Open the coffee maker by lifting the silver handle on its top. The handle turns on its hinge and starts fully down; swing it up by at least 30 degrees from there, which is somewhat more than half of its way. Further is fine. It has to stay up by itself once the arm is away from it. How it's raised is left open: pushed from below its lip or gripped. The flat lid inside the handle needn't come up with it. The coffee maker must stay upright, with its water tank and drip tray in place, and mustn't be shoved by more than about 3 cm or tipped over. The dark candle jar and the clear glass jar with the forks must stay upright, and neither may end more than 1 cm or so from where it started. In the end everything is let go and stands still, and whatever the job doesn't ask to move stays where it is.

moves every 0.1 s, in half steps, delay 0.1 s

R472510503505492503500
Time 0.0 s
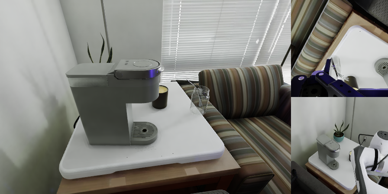C531 R599503331485598509422494438088e679440228

R442518504512486508500
R416526506517480511500
R401532503517476511500
R401534503517476511500
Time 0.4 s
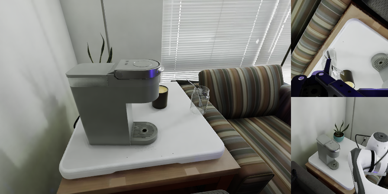C531 R592505332481597514425495434088e680440230

R400534505515478513500
R401534507515480513500
R403532507515480513500
R402532506514482515500
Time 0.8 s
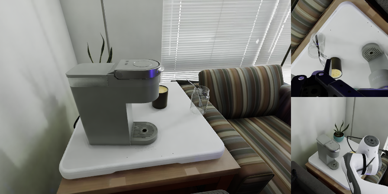C531 R578509333473594521432497427088e679437235

R399534506514482515500
R402534506513484513500
R401534507513484513500
R398534508513486513500
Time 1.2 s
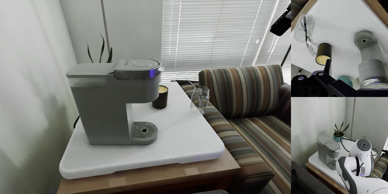C531 R564513333464589526438498422088e675431242

R401534507513486513500
R398536508513488513500
R398538508512488515500
R398538508512488515500
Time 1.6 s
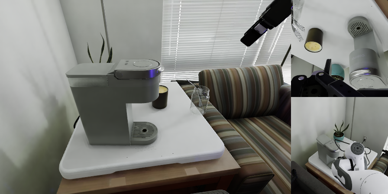C531 R549518334454583531443500418088e665424252

R396538507512488515500
R394536510510488517500
R396532511509490516500
R416524513507492512500
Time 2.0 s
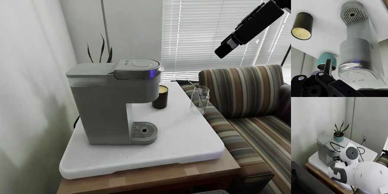C531 R536523334446577533447500415088e654420261

R427520515506494509500
R436514517506494509500
R441510516506494509500
R447510515504494508500
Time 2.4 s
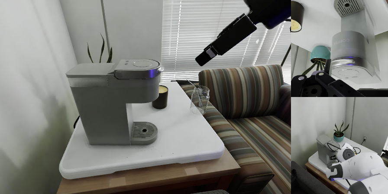C531 R528525334441574534449499414088e644418269

R454510515505496506500
R458508515505496503500
R464506514505496503500
R463504511505496503500
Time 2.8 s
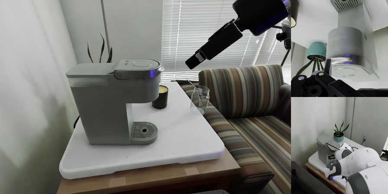C531 R524527335439572534450499413088e639418272

R464502510505494506500
R466502511504496505500
R473502511505496503500
R479500510
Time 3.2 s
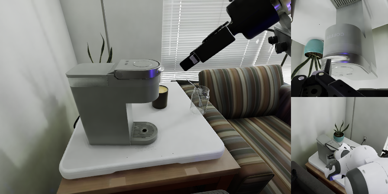C531 R521528335438570534452499412088e636419274

R482498509
R483496508
R484496506
R486496507
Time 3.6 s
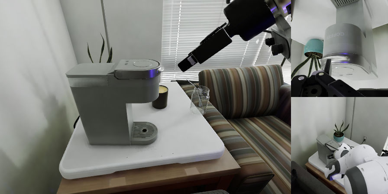C531 R521528336437570534452499412088e634419275

R487496505
R487496505
R487496505
R487496505
R487496505
R487496505
R491498506
R494500505
R498500506
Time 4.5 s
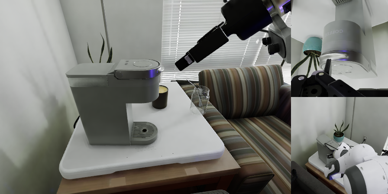C531 R519528336437569534452500412088e633419276

R499500504
hold
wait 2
R487524513
R473548523
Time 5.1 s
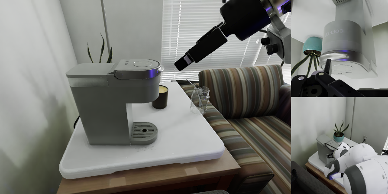C531 R519528336437569534452500412088e631419277

R474550521
R463566526497504501500
R455572527496504502500
R460556519
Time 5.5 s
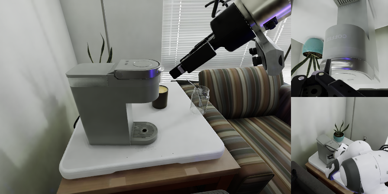C531 R515536339437569535453502412088e623421281

R457554517
R455552516
R455540513496502502500
R453532509
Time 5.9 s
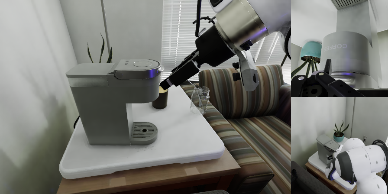C531 R510544342437570535453502412088e613425286

R461518505
R467508502
R478494497
R486484495
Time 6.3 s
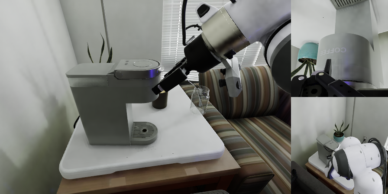C531 R506546343437570534454502411088e608428288

R492470494
R495460494
R497450493497502505500
R500440490
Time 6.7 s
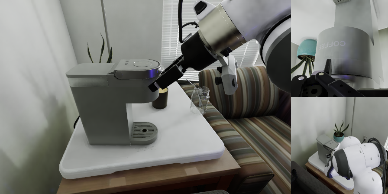C531 R504544344436568535454502411088e608428288

R500430490498502506500
R495420489500500507500
R491412489500500510500
R487414487500500510500
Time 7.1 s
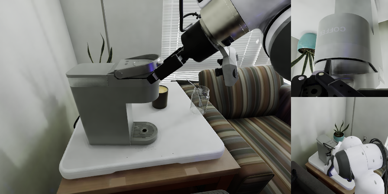C531 R503538344434566536454501411088e611426286

R483422486500500507500
R480428487500498507500
R480438487
R481446489499500504500
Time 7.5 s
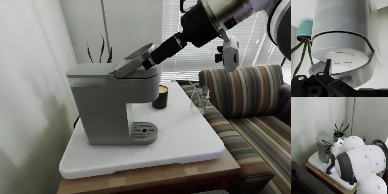C531 R500528344430562537454501411088e615424284

R485458490
R488466489499500502500
R503472485
R515474481
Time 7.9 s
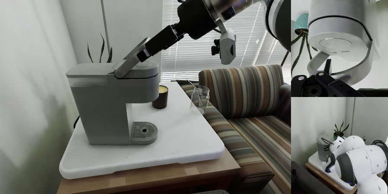C531 R497524344428559537455501411088e616424283

R541472468
R562472458
R577472451
R581474451
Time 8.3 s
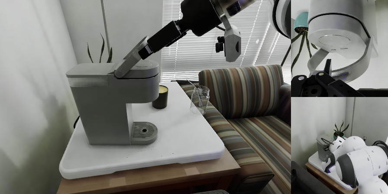C531 R500522342428559537455501411088e619422282

R576476455
R569478460
R558482464
R550486469
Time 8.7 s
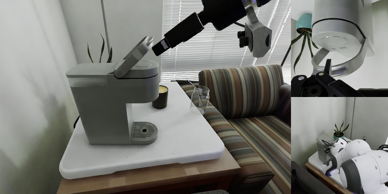C531 R507519338428558537455501411088e627420279

R545490473
R543492476
R543492476
R540492476
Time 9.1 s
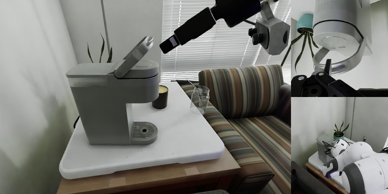C531 R510518336428558537455501411088e630419277

R536492479
R532494481
R527496485
R526498486
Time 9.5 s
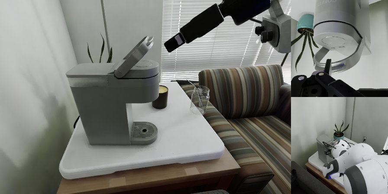C531 R512517335428558537455501411088e633419276

R523500487
R522500489
R522500489
R522500489
R522500489
R522500489
R521498490
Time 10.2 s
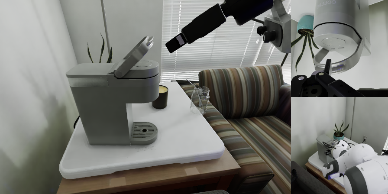C531 R513517334428559537455500411088e634419275

R516496494
R512496501
R507498504
R504500505
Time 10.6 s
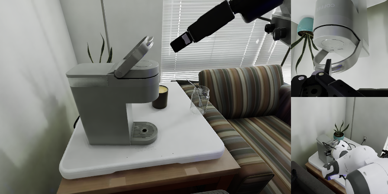C531 R515516333429560536455500411088e637419274

R501502506
R501502506
R501502506
R501502506
R501502506
R501502506
R501502506
hold
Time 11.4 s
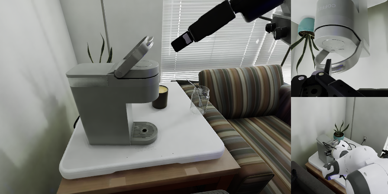C531 R515516333429560536455500411088e637419274

hold
hold
hold
hold
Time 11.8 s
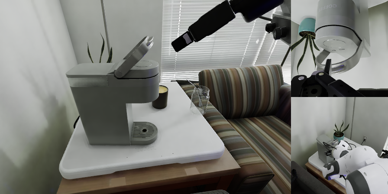C531 R515516334429560536454500411088e637419274

hold
hold
hold
hold
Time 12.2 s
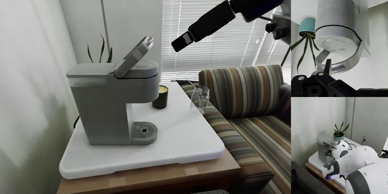C531 R515516334429560536454500411088e637419274

done
